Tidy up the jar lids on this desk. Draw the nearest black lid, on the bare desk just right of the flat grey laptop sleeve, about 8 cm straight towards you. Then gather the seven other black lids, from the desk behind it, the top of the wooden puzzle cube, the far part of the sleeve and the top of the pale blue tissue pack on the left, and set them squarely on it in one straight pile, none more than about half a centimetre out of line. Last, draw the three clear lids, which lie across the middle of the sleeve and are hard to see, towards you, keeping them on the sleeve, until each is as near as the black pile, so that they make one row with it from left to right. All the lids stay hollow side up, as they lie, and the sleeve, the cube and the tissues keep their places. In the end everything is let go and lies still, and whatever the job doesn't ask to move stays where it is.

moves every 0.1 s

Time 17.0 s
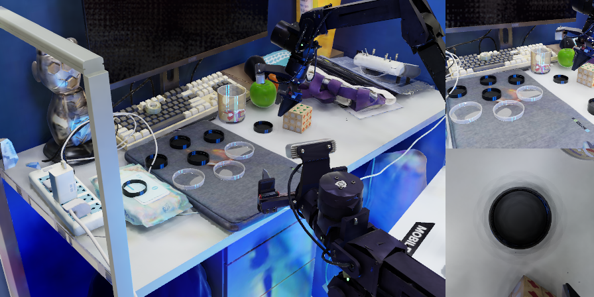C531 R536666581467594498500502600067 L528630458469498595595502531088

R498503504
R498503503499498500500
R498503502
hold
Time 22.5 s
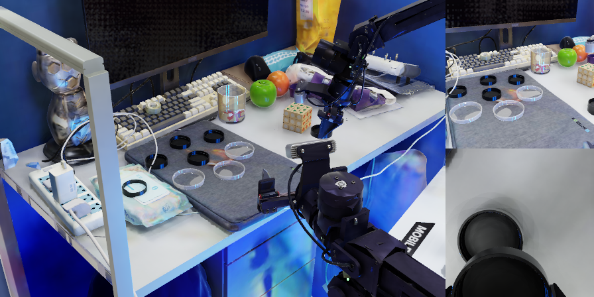C531 R560665547472596506525501597053 L528630458469498595595502531088

R504509495501503501490
R502507497
R502506496500502500490
R503506496
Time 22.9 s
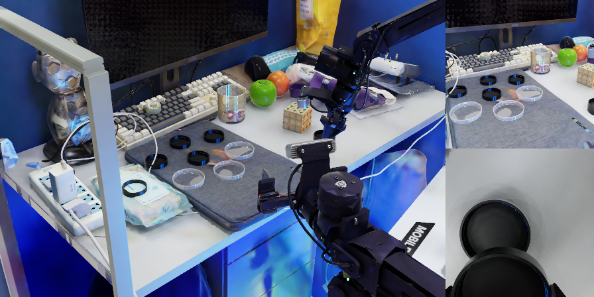C531 R561667545472596506527502596053 L528630458469498595595502531088

R503506496
R503507497501502500490
R501505499
R500503500
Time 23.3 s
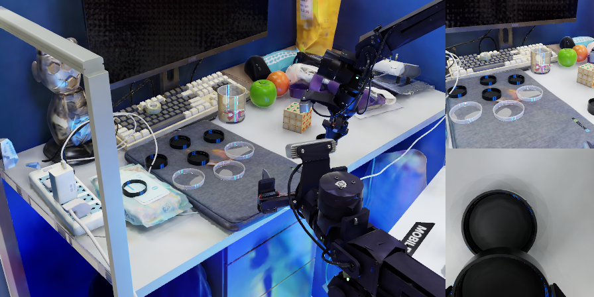C531 R562668544472596507529501596053 L528630458469498595595502531088

hold
hold
hold
R492502502
R485503503
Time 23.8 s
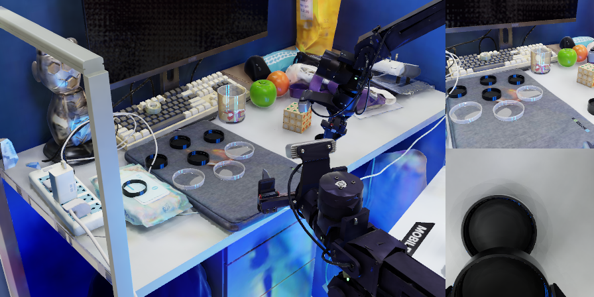C531 R561669544472596508529501596053 L528630458469498595595502531088

R482505503500499500490
R483505503
R487507502
R490509501
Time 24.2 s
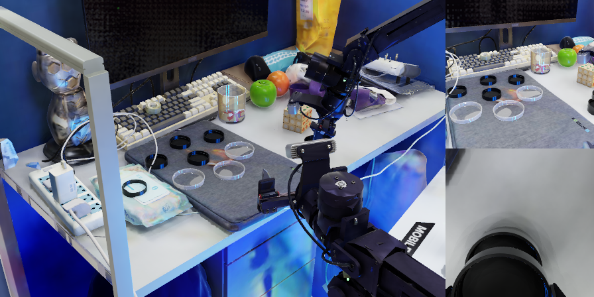C531 R555671545472596507528501596053 L528630458469498595595502531088

R495509501
R497508501
R498506501
R500506500
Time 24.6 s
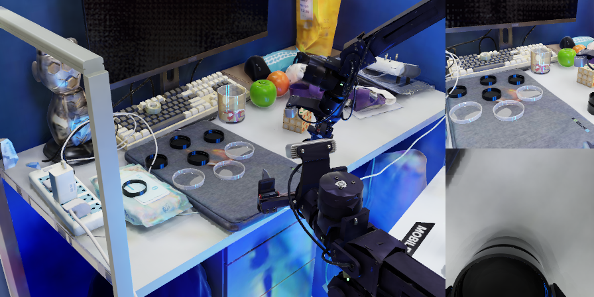C531 R554673545471595508528501596053 L528630458469498595595502531088

R500504500
R500504500
R501503500500499499520
R501503500500499499520
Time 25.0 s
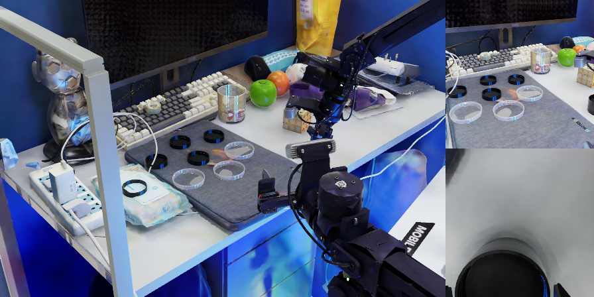C531 R554673545471595508528501596064 L528630458469498595595502531088

R501503500500500499514
R501502500
hold
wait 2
R500490500
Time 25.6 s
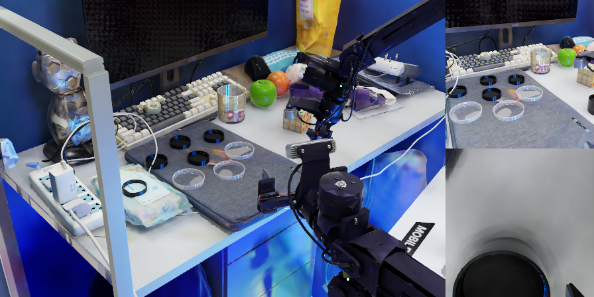C531 R554674545472596507528501596072 L528630458469498595595502531088

R499478500
R485474503501500503500
R472477506501499506500
R470484506501499506500
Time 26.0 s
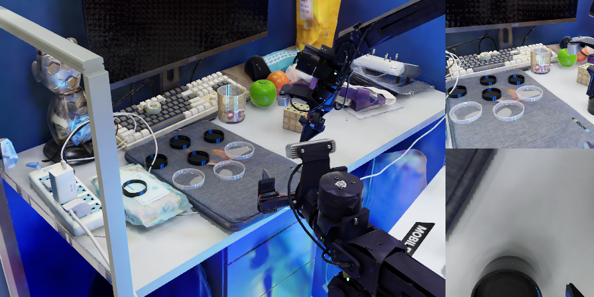C531 R547666547468594509528501596072 L528630458469498595595502531088

R469490506501499506500
R465492507502500507500
R462493507502500508500
R460493508502499508500
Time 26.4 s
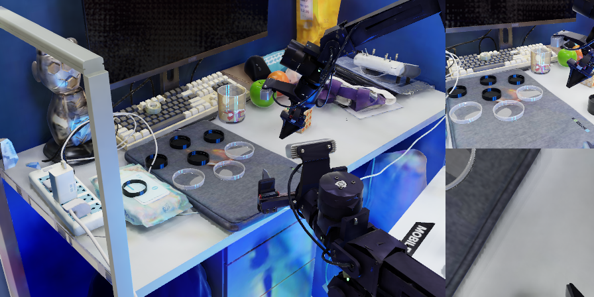C531 R535664550461591510527501596072 L528630458469498595595502531088

R459493509502500508500
R460494509502500508500
R460493508502499508500
R460493509502500508500
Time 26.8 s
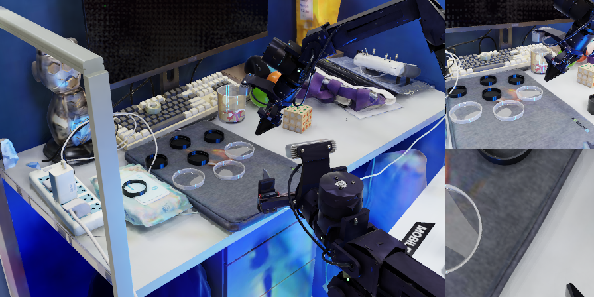C531 R520663553453587512527501596072 L528630458469498595595502531088

R463493508502500508500
R475494505502500506500
R479494504501500505500
R479493504501500505500
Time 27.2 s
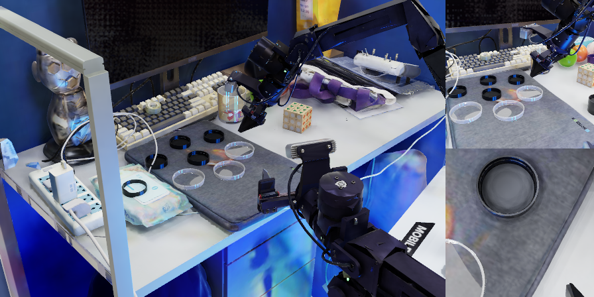C531 R511662555448584514526500596072 L528630458469498595595502531088

R480494504501500505500
R483494503501500505500
R485494502501500504500
R487494502501500504500
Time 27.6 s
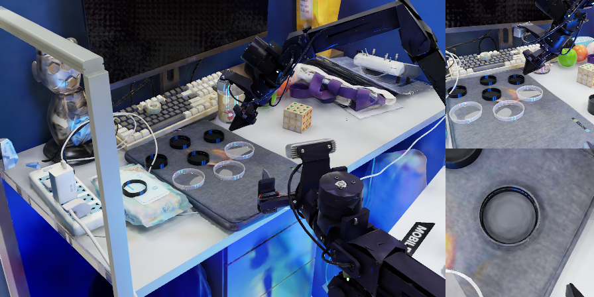C531 R506662556445582515526500597072 L528630458469498595595502531088

R488494502501500503500
R489494502501500503500
R490495502500500503500
R490496501
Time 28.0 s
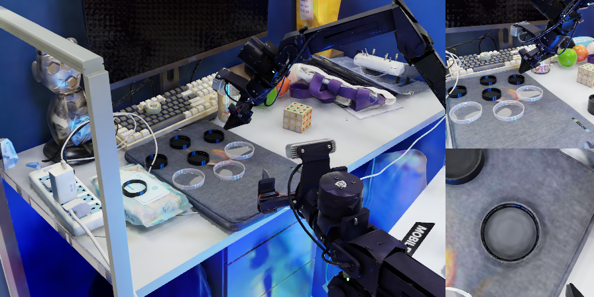C531 R502662557444581515526500597072 L528630458469498595595502531088

R493496501
R496495500
R498496499
R498496500
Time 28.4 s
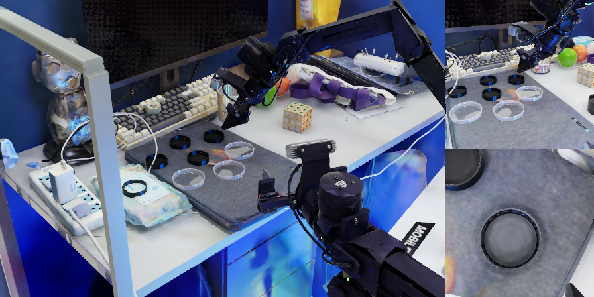C531 R501662557443581515526500597072 L528630458469498595595502531088

R498496500
R498496500
R498496500
R498497500
R499498500
hold
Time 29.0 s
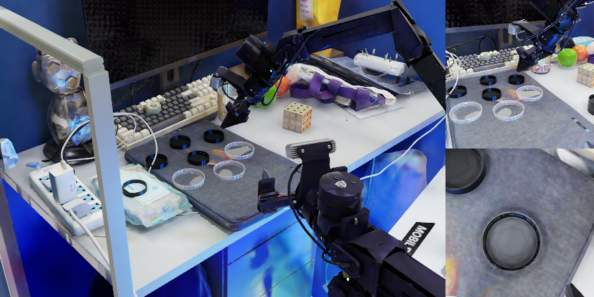C531 R501661557443581515526501597072 L528630458469498595595502531088

hold
R491506503
R482512507
R480520508
R482523507
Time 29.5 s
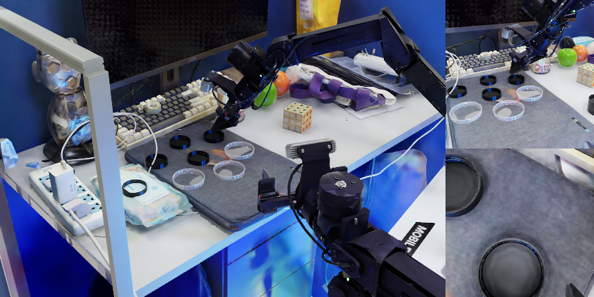C531 R494665559442580515526501597072 L528630458469498595595502531088

R489522505
R495522503
R498515501
R499511501
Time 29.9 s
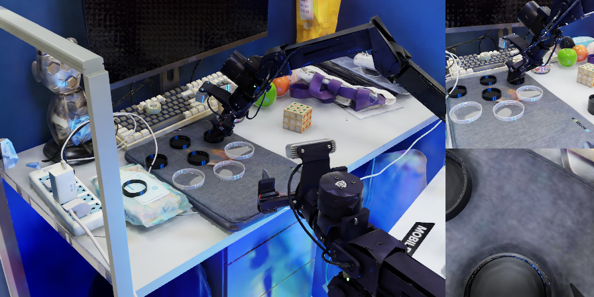C531 R492672560442580515526501596072 L528630458469498595595502531088

R500507500
R500506500
R500505500501499500485
R500504500501499500485
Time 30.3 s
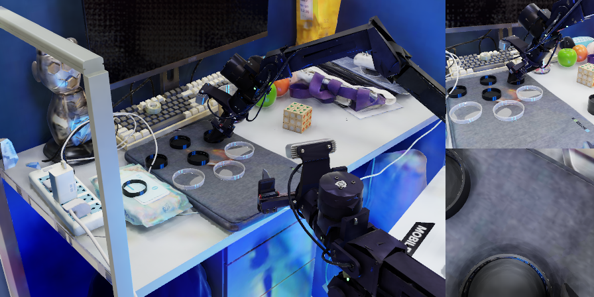C531 R492673560442580515526501597062 L528630458469498595595502531088

R500503500501500500491
R500502501
R501502501
R501502501
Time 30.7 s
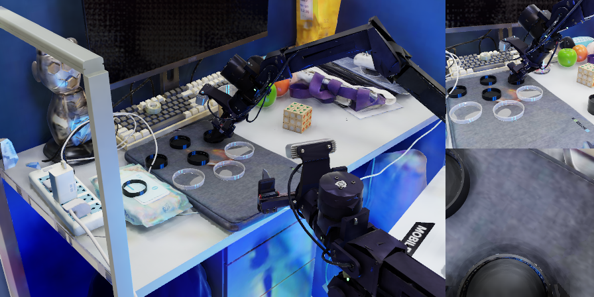C531 R492674560442580515526501597057 L528630458469498595595502531088

hold
R500500501500500500491
R500500500500500500491
R500500500500500500495
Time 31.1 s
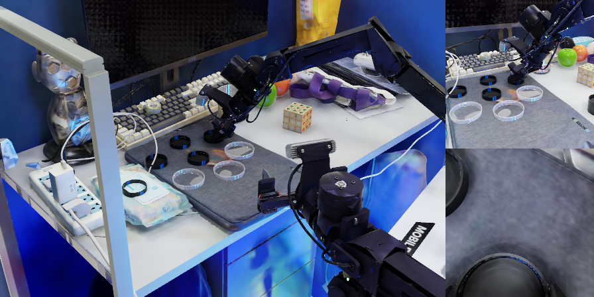C531 R492674560442580515526501597054 L528630458469498595595502531088

R500500500500500500495
R500500500500500500495
R503489499500500500488 L494504510496499499500
R507478498 L489508520493499497500
R520477494 L484505525493498497500
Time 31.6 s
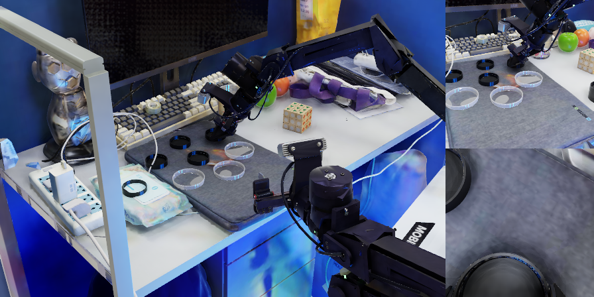C531 R495671559443581515526501597053 L525635463470508595595500531088

R530481492 L482501527493497499500
R535488490 L482502529493497499500
R520490494 L488499518496498500500
R519491495 L488501518496498499495
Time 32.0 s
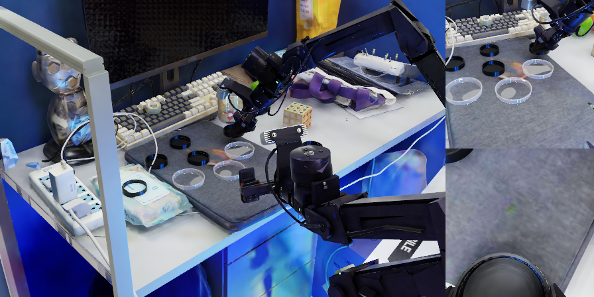C531 R506668556443581515526501597053 L520638471468519593594499533087

R527494493 L485505524493498498495
R535495490 L482508529490497497500
R522493494 L487503521494498499500
R521493494501501502490 L487506520493498498500
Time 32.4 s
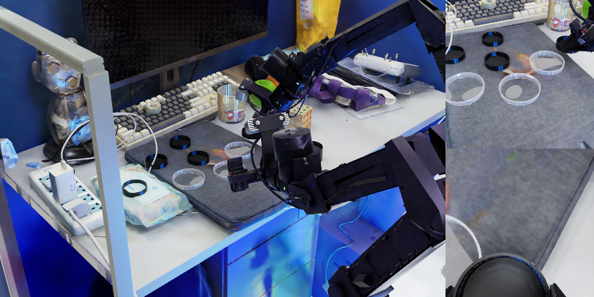C531 R517667553443581515526501597053 L514641481467530589594499535084

R528495492 L485510524491498497500
R535496491 L482511528489498496500
R522496493 L488509519492498497500
R522496494 L489510519492498497495
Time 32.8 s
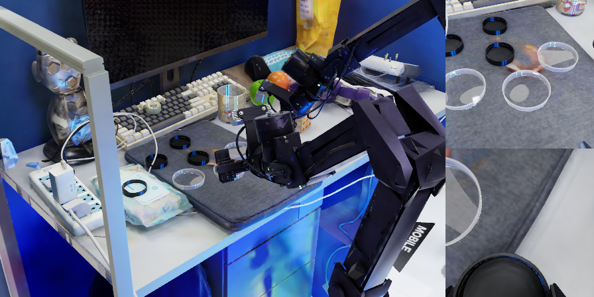C531 R529667550443581516526500596053 L509645490467541585593499537083

R529497492500501502490 L486512524490498496495
R535497490 L483512528488498496500
R522496493 L488509517491498497500
R522497493 L489511517491498497500
